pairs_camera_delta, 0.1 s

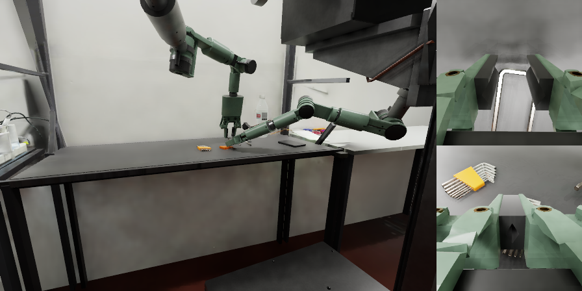R 50 -10 936, -79 34 50, 49 -13 86, 0. L 57 -54 1080, -6 90 44, 97 -6 25, 27. Camera 226, 0 -97 -23

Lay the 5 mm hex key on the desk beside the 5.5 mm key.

L: position x=+0 y=+1 z=+0 rotation rx=+0.0 ry=+0.1 rz=+0.0 grip=-12
